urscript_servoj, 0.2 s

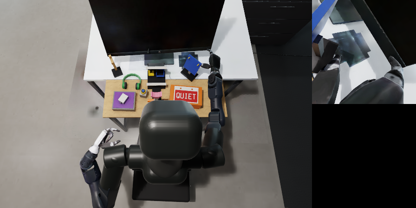R joints -41 -25 2 30 -32 9 2, 651 -290 131, 65 45 -61, 75 -47 46, 93, tips 18 66 175, 19 174 184, 0 92 117, -19 97 119, -36 103 117. L joints 42 22 40 -39 -43 -6 -52, 108 233 225, 7 -99 11, 98 9 16, 42, tips -4 89 165, -3 149 176, 10 97 113, 24 100 112, 41 104 109. Camera -16 19 1138, 31 1 -95, 0 -100 -1
servoj([-0.7075, -0.4354, 0.0421, 0.5238, -0.5534, 0.1584, 0.0286]) # right
rq_move(12) # right
set_thumb([0.018, 0.066, 0.175]) # right
set_index([0.019, 0.174, 0.184]) # right
set_middle([0.000, 0.092, 0.117]) # right
set_ring([-0.019, 0.097, 0.119]) # right
set_little([-0.036, 0.103, 0.117]) # right
servoj([0.7301, 0.3893, 0.6984, -0.6727, -0.7475, -0.1049, -0.9055]) # left
rq_move(143) # left
set_thumb([-0.004, 0.089, 0.165]) # left
set_index([-0.003, 0.149, 0.176]) # left
set_middle([0.010, 0.097, 0.113]) # left
set_ring([0.024, 0.100, 0.112]) # left
set_little([0.041, 0.104, 0.109]) # left

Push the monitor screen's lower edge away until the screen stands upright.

servoj([-0.7517, -0.4197, 0.0456, 0.6240, -0.5582, 0.1054, -0.0134]) # right
rq_move(17) # right
set_thumb([0.019, 0.066, 0.175]) # right
set_index([0.019, 0.175, 0.184]) # right
rq_move(147) # left
